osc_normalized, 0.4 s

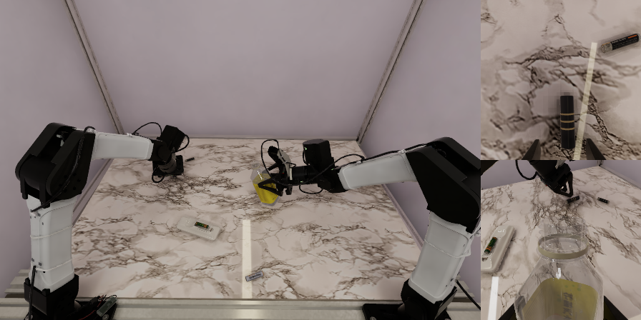R 356 -74 121, 24 89 -38, 96 -28 -6, 60. L 471 264 41, 54 12 -83, 20 -98 -1, 36. Camera -160 8 636, 76 -1 -65, 0 -100 2

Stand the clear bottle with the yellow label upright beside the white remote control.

[-0.138, 0.281, -0.041, 0.270, -0.043, 0.301, 0.01, 0.000, 0.000, 0.000, 0.000, 0.000, 0.000, 0.24]
